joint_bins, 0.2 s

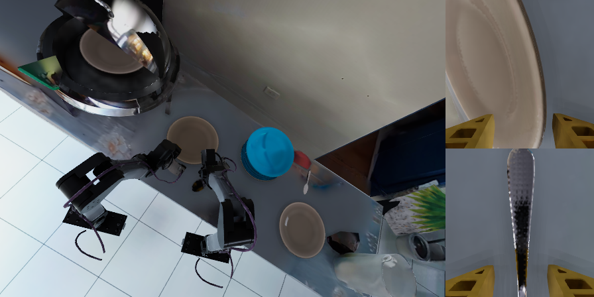R joints 21 97 50 -33 15 55, 298 -157 9, 25 -17 -95, -58 -82 0, 36. L joints -30 98 38 16 0 90, 351 32 27, 62 -35 -70, -61 34 -71, 40. Camera -4 0 988, 42 -17 -89, 23 -93 28

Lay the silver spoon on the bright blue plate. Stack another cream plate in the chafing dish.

128 129 128 128 128 128 98 128 132 133 127 128 128 108
